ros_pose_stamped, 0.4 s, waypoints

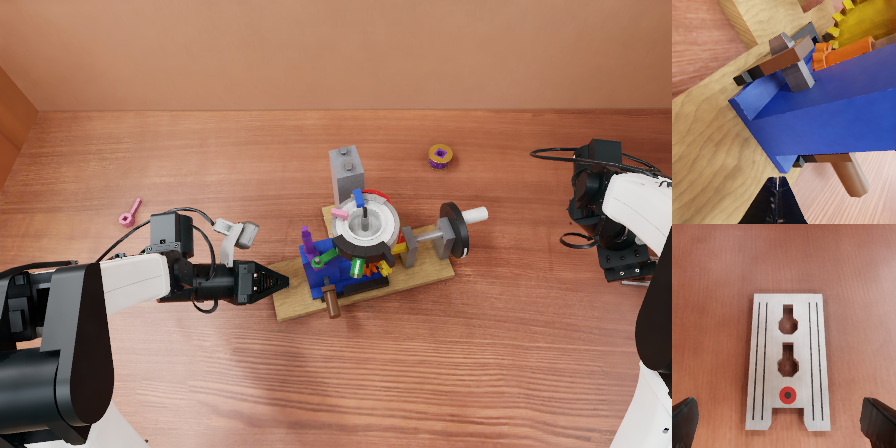R 398 -424 59, -2 -69 -72, -100 6 -3, 79. L 335 159 60, 25 -83 -50, -36 -56 74, 0. Camera 54 8 754, 49 8 -87, 5 -100 -6
right_pose: {position: {x: 0.3984, y: -0.4241, z: 0.0595}, orientation: {x: 0.632, y: -0.679, z: 0.265, w: 0.262}}
right_gripper: {position: 0.0787}
left_pose: {position: {x: 0.3352, y: 0.1588, z: 0.0597}, orientation: {x: 0.860, y: -0.104, z: 0.202, w: 0.456}}
left_gripper: {position: 0.0000}

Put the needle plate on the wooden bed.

right_pose: {position: {x: 0.3937, y: -0.4494, z: 0.0328}, orientation: {x: 0.631, y: -0.677, z: 0.260, w: 0.276}}
right_gripper: {position: 0.0788}
left_pose: {position: {x: 0.3352, y: 0.1587, z: 0.0595}, orientation: {x: 0.861, y: -0.104, z: 0.201, w: 0.456}}
